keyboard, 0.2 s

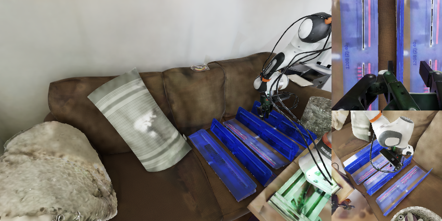R 738 679 888, 16 94 -29, -91 3 -41, 44. Camera 883, 3 59 81, 100 -5 0

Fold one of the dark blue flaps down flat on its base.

> d2 f12 s2 x1
